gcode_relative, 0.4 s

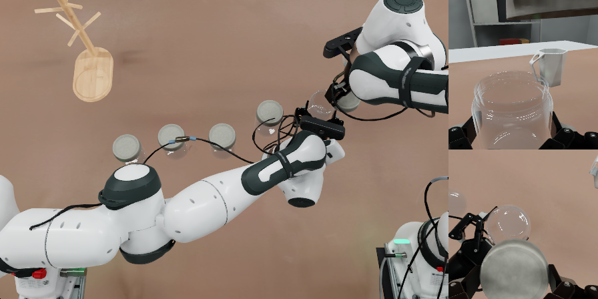R 385 -312 190, -1 -2 -100, 45 -89 1, 83. L 421 -279 69, 92 -31 -24, -33 -94 -2, 84. Camera -91 17 1042, 36 1 -93, -1 -100 -1

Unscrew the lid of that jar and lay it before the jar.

T1 G91 G1 X0.4 Y0.5 Z1.3 A-0.1 B0.1 C-0.2 S42.8
T2 G91 G1 X0.0 Y0.0 Z-3.2 A0.0 B0.0 C0.0 S43.9
